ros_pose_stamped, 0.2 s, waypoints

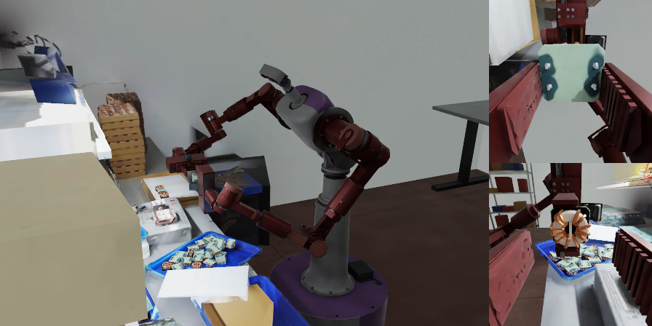R 623 -59 194, 1 100 1, 100 -1 -1, 48. L 617 8 193, 0 -100 0, 1 0 100, 35. Base. Head 0 55. Camera 1021 1662 873, -32 -88 -34, -94 34 0
right_pose: {position: {x: 0.6226, y: -0.0587, z: 0.1936}, orientation: {x: -0.503, y: -0.494, z: -0.503, w: 0.500}}
right_gripper: {position: 0.0479}
left_pose: {position: {x: 0.6168, y: 0.0076, z: 0.1933}, orientation: {x: 0.707, y: 0.003, z: -0.002, w: 0.708}}
left_gripper: {position: 0.0353}
base: {forward: 0.0000, left: 0.0000, turn_left: 0.000}
head: {pan: 0.000, tilt: 0.956}

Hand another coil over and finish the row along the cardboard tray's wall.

right_pose: {position: {x: 0.6210, y: -0.0534, z: 0.1947}, orientation: {x: -0.500, y: -0.495, z: -0.502, w: 0.502}}
right_gripper: {position: 0.0485}
left_pose: {position: {x: 0.6168, y: 0.0076, z: 0.1933}, orientation: {x: 0.706, y: 0.004, z: -0.001, w: 0.708}}
left_gripper: {position: 0.0244}
base: {forward: 0.0000, left: 0.0000, turn_left: -0.001}
